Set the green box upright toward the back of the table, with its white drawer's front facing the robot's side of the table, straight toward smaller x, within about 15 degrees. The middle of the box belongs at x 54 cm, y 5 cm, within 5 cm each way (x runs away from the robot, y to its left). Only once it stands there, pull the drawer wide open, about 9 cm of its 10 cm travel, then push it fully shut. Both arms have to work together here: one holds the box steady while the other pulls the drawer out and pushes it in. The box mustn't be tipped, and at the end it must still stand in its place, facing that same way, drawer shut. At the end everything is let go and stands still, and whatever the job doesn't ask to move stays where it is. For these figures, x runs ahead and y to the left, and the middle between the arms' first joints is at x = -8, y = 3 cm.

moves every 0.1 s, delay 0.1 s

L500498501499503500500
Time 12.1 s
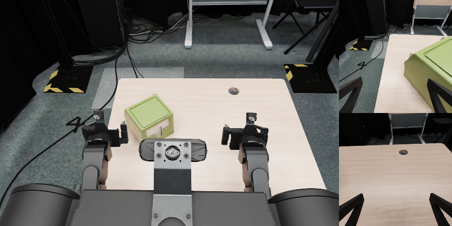C550 R557678391501539592600503498099e566686274 L442675394501536593600499500099e429686277

L502496502498507500500
R499499500 L499491505498512502500
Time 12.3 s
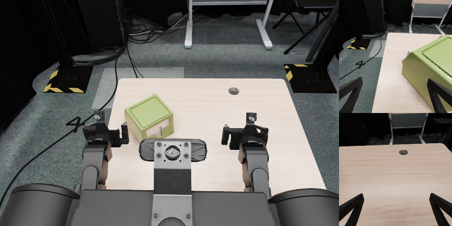C550 R557678391501539592600503498099e566686274 L444676393506538592600497495099e427686278

L497487507497516502500
L494486508496516503493
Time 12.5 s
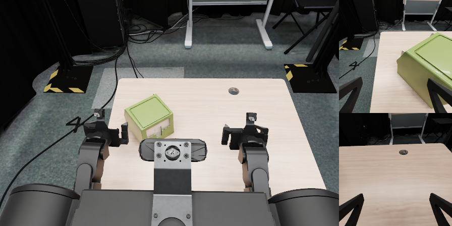C550 R557678391501539592600503498099e566686274 L445674394515540590599496485099e423684280

L493489509496516504493
L495493510496517504493
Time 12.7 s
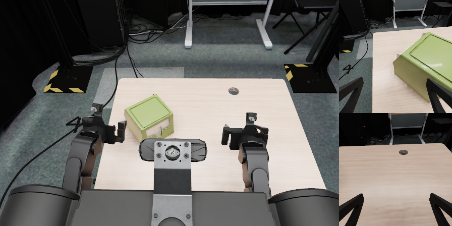C550 R557678391501539592600503498099e566686274 L445671395527543586596497472094e415682284

L494496510495517504500
L496497510494517504495
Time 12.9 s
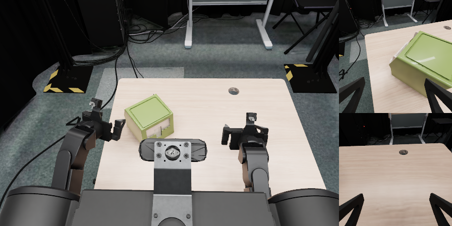C550 R557678391501539592600503498099e566686274 L445669396537546581591497459090e407678288

L497499510495517505500
L498500510495517505494
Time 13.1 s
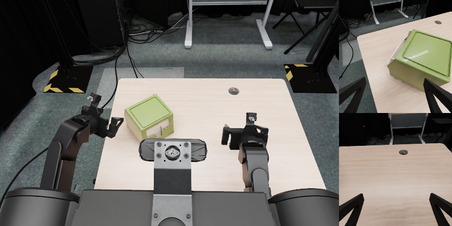C550 R557678391501539592600503498099e566686274 L445667397546549574585498448087e401674293

L497502509494517505500
L497501510495517506495
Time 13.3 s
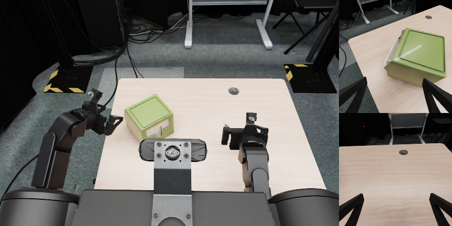C550 R557678391501539592600503498099e566686274 L446666398557553563575499434082e395668300

L497502511495517506500
L497503511495517505494
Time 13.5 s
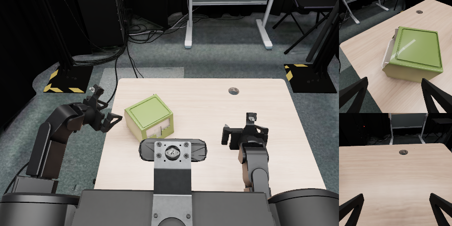C550 R557678391501539592600503498099e566686274 L447666399561556556568500426080e392664305

L496504511495517506500
L495504511495516506495
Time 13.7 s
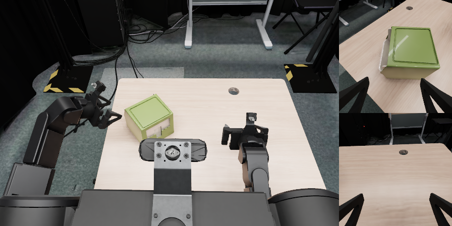C550 R557678391501539592600503498099e566686274 L447665401566559546557500418077e389659311

L495504512496516506500
L495504511496516506495
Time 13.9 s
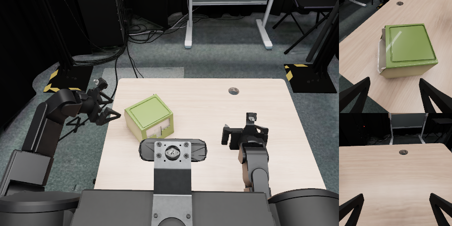C550 R557678391501539592600503498099e566686274 L448665402569563535545501411074e388654318

L495505511495516506500
L495505511496516507494
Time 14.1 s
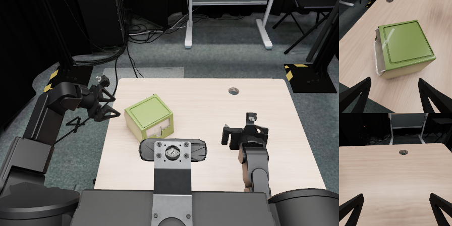C550 R557678391501539592600503498099e566686274 L448665403571566524532501405071e388648325

L495505512497515507500
L498505511497516506494
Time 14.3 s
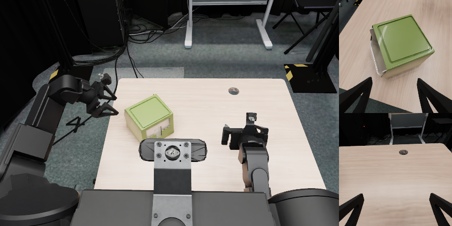C550 R557678391501539592600503498099e566686274 L447665405570570515519502402067e389642332

L501505511497517506500e512461539
L504505512497517506495e517459540
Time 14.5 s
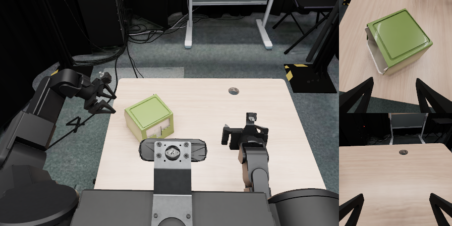C550 R557678391501539592600503498099e566686274 L447665406568573505506502400063e390635339

L500506511498516508500
L501505511498516507495
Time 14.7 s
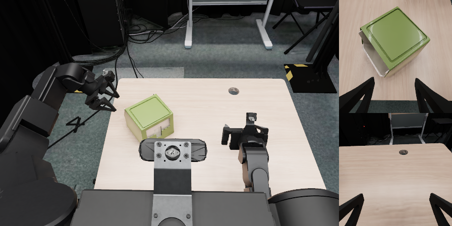C550 R557678391501539592600503498099e566686274 L448666408565576497493502400060e393626346

L496497507500520507500e524426536
L492496508501522510494e534433534
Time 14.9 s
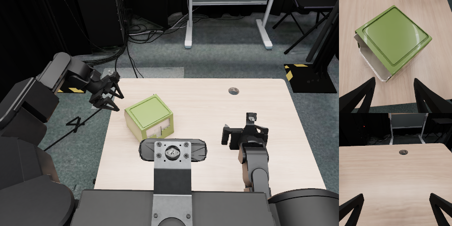C550 R557678391501539592600503498099e566686274 L447668411561578490482501402056e397610354

L505495506501525508500e544445532
L512499502501525509494
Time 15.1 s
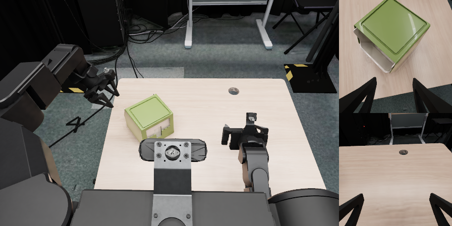C550 R557678391501539592600503498099e566686274 L446667413559579484471502404054e401601358

L506505501501522510500
L500507502502519508495
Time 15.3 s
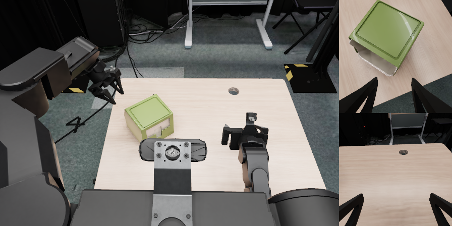C550 R557678391501539592600503498099e566686274 L449667413549583474451502413049e411593363

L500504505503518508500
L501501508503518507495
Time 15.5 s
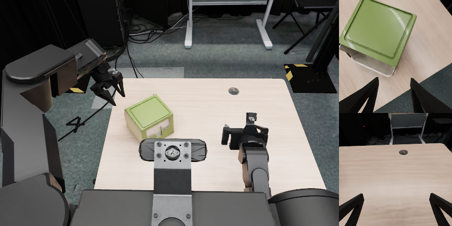C550 R557678391501539592600503498099e566686274 L448668414543585471442501419047e415592365

L502501508504518506500
L500503507504517506494
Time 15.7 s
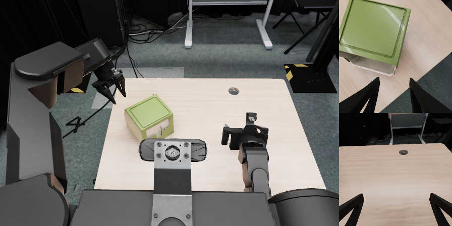C550 R557678391501539592600503498099e566686274 L449668415536587467431501428044e420590367

L499502505504517505500
L500501505504512504500
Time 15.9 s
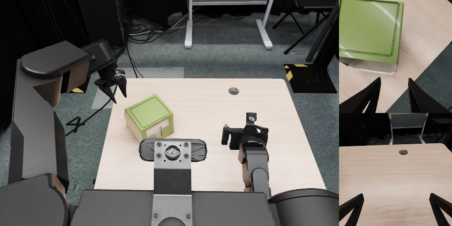C550 R557678391501539592600503498099e566686274 L449669416529589466422501437040e423590367

L502500503502508503500
L502500502501505503500
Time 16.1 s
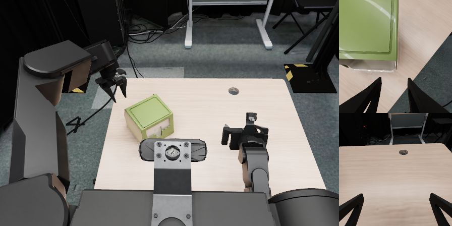C550 R557678391501539592600503498099e566686274 L448670417525591466418502443039e424589368

L504500501
L503499501
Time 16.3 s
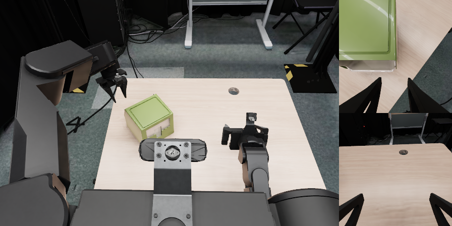C550 R557678391501539592600503498099e566686274 L449670417523591466416501445039e425589368

L501498501
hold
